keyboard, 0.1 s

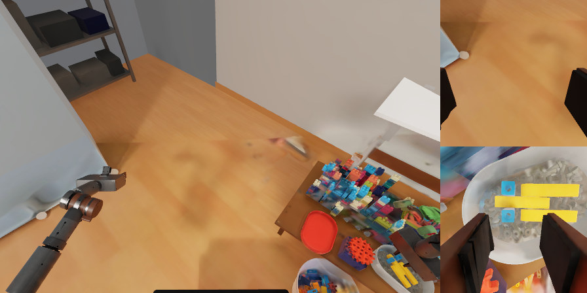R 654 834 193, 26 96 8, 29 0 -96, 33. L -461 766 504, -2 67 74, 100 1 1, 72. Base. Camera 1254, 0 75 66, 100 0 0

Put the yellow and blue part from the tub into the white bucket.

R> d1 f5 w3 x1
